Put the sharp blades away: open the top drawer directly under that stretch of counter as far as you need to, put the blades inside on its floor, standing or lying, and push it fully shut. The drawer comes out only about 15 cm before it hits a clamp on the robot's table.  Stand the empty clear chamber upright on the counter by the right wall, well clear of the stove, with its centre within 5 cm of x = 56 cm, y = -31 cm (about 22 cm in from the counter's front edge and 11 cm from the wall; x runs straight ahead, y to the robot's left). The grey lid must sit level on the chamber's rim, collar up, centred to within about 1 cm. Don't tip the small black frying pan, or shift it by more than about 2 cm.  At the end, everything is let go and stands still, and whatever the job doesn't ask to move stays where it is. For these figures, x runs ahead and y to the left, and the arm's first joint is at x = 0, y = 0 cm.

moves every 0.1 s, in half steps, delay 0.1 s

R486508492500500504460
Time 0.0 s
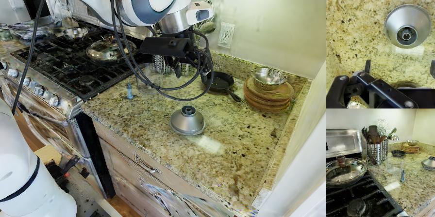C540 R524582382530595504423522560087e420480305

R473514482500500511460
R438530462502500522460
R409542441502498533460
R384550425502498542460
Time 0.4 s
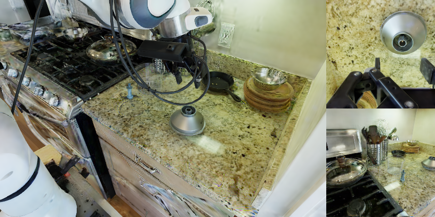C540 R519586380524597503423517561058e420480304

R368552416505498545460
R365556417508496544460
R366562420510496543467
R380576428515496538478
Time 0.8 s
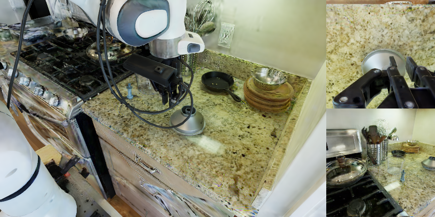C540 R503596368501600503421499561017e417481298

R393586435516496535488
R411600442519498527500
R429608452521498522500
R448616464525498512500
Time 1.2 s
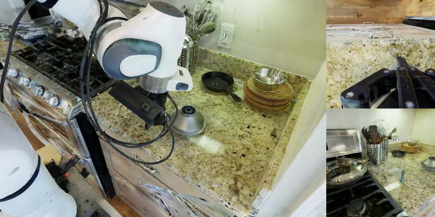C540 R489608358484598508422483560000e416482293

R462622472525498508500
R476622479526498500500
R486620486526498493500
R497614492526498483500
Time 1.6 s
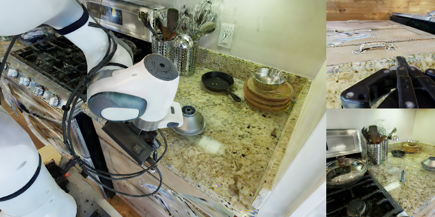C540 R481625354478595522424469557000e423481294

R504608495526498474500
R513602499526498467500e573520692
R520598504528498462500e558534718
R532588507527500461500e547540709
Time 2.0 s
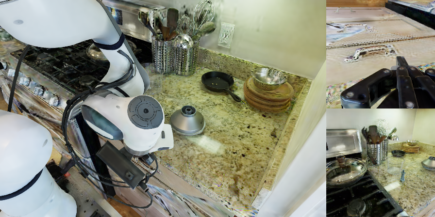C540 R477640354483591538423464552000e437482308

R537580511525500460500e542546694
R544564509519498464500e533542658
R546546504509498471500e523534618
R542530498501496481500
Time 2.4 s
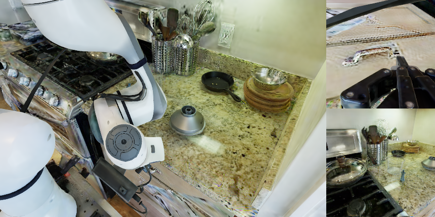C540 R476647356492587548420466549000e441484324

R532514500498498488500
R526504504501498492500
R519498506502500494500
R516496504
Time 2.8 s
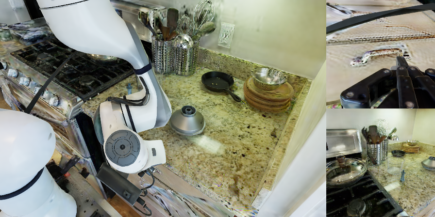C540 R479651355497588548417471548000e442487334

R512498503
R507498503
hold
hold
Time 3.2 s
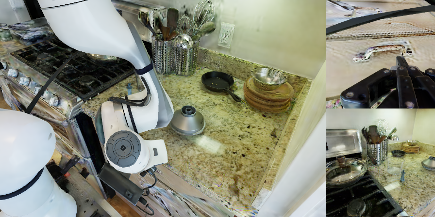C540 R481651355499587549417472548000e443487334

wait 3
R502502501
R503504503
R507508505
R508512507
R508514507
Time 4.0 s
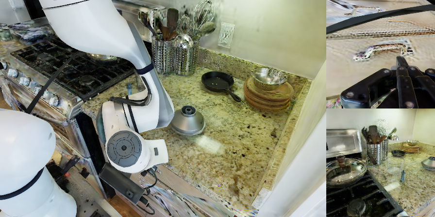C540 R481651356499587549417472548000e443487334

R510516508
R509516510
R508518512
R506518511
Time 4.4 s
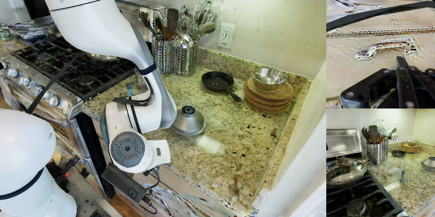C540 R483653357499587549417472548000e443489339

R506520511
R507520509
R505520509
R505522509
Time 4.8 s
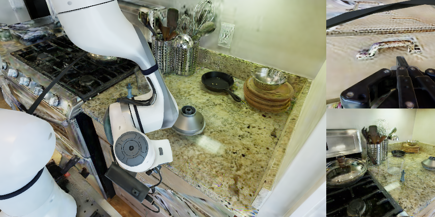C540 R485654359499587549417472548000e444492343

R503522508
R504522506
R502524505
R503522503
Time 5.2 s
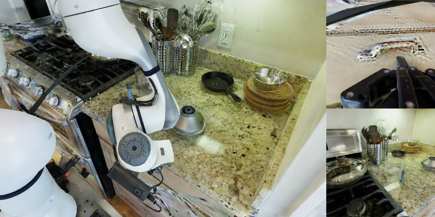C540 R486657360499587549417472548000e445494347

R503522503
R505522504
R505520504
R504518506e522514509
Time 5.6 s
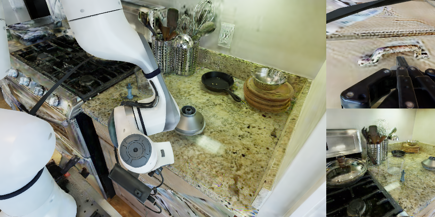C540 R486660360499588548417472548000e445497351

R504518506e521512506
R504516506
R505514504
R504514506
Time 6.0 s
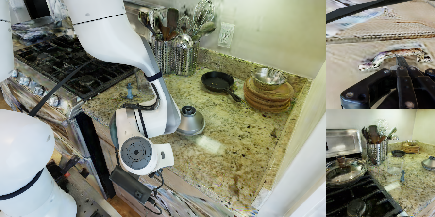C540 R486662360499588548417472548000e447498353

R500500500
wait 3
R497502497
R493504491
R482506475
R472508463
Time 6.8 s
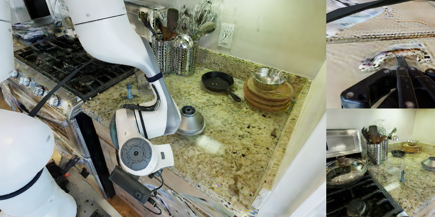C540 R486662360499587549417472548000e447498353

R457508441
R443508423
R430508407495500502500
R421510397492500503500
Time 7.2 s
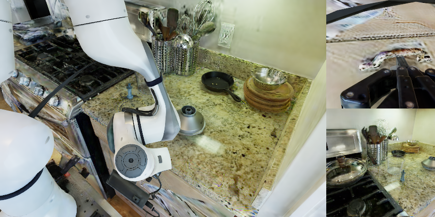C540 R484662358500586551416472547000e448498352

R418510393492500503500
R418510393491500505500e529494471
R421510397491500505500e532498474
R425510403491500505500
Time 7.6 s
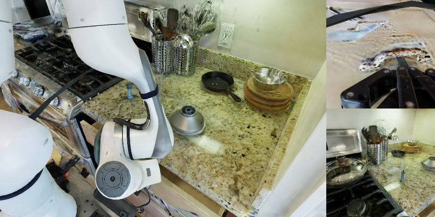C540 R476662348501585552416472547000e450497349

R438510419491498505500
R448510431491498505500
R455510441491498507500
R465504453491498507500
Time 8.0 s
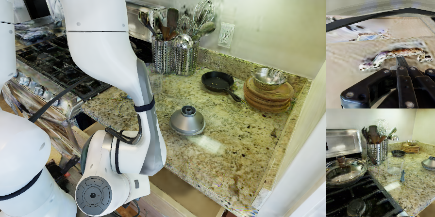C540 R471662340502586552416473548000e453497347

R471498460490496509500
R476484464490496509500
R481470466491496511500
R483464474491500511500
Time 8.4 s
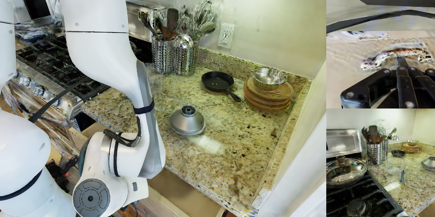C540 R469661338500586551416473547000e453497346

R483462484494502509500
R481468499499502508500
R480476507501502507500
R482482508502502505500
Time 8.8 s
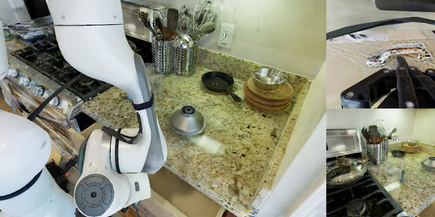C540 R470658334498588547416473547000e451492339

R481488505
R482490501
R484490502
R488490504
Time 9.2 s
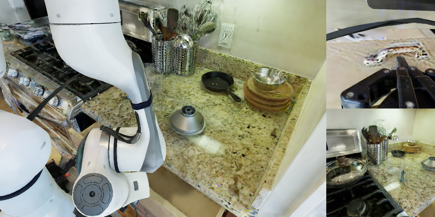C540 R469657334497588547417472547000e450491337

R491490505
R496494505
hold
hold
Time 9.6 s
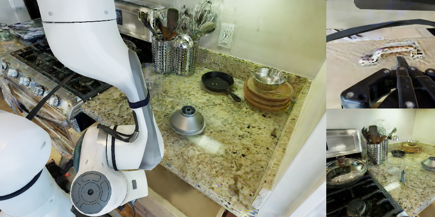C540 R467656335496588547417471548000e449489334

R502502496
R502504496
R502504496
R502504496
R502504496
R502504496
R502504496
R502502496
R502502496
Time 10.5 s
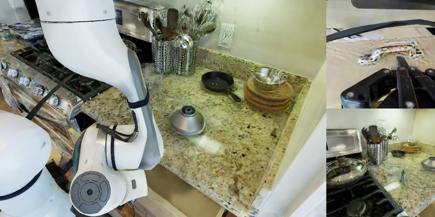C540 R467656335496588548417471548000e449489333

hold
hold
hold
R504500502
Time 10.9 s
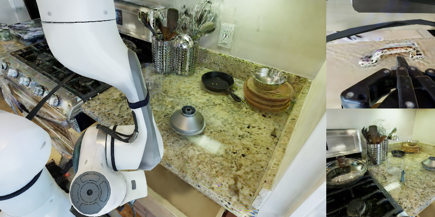C540 R467656334496588547417471548000e449489334

R504500502
R510494496498498504500
R517488490495498507500
R535474471486500514500
R550460462480502518500
R566442460478502521500
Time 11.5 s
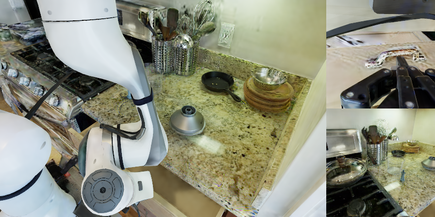C540 R469655330489590542418468548000e448488331

R572430467478504521500
R576416479476506521500e421462280
R579402487473506519500e409470294
R587378503469506511540e383480305
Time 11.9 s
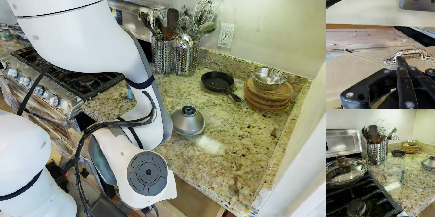C540 R476650323478593530421465550000e445484319

R598352514465506505540e367486329
R602328531461506499540e356492355
R602308541459508494540e358498386
R590304556459506490531e373500418
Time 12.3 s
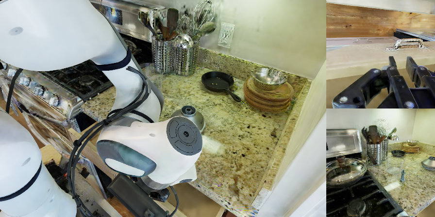C540 R486636325471594518423466554027e435482300

R570314572462506487521
R526356601472502489512
R491398622480498492500
R457442642486494492500
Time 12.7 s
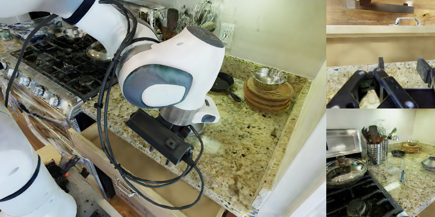C540 R499610337478598502422482560054e422482292

R438468658492492493500
R422484669496492494500
R419492677500492494500
R421498677503492493500
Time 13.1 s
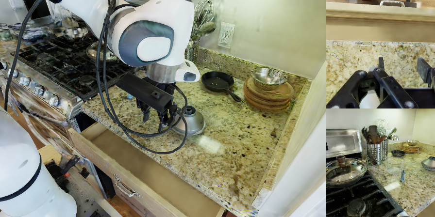C540 R493605356484599497419489558054e420481293

R425502679503492493500
R425506679501492492500
R426506682500492494500
R425508683500492494500
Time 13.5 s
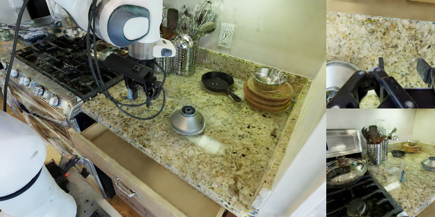C540 R482603382491600498416493554054e423480300

R425510685500492494500
R425514685500494494500
R425518685500494496500
R433538660498494495500
